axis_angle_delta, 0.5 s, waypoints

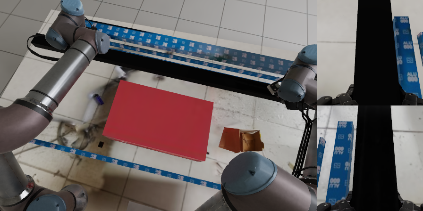R 755 -532 175, 0 -31 -95, -100 -3 1, 68. L 721 527 180, -1 31 -95, 100 3 0, 69. Camera 277 -36 938, 32 9 -94, 28 -96 0

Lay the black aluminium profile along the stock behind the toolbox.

right position: 2.4 0.3 -9.2; rotation: -0.14 -0.36 -0.92 0.4; gripper: 2.8
left position: 2.9 0.2 -9.3; rotation: -0.01 -0.32 -0.95 0.5; gripper: 2.8
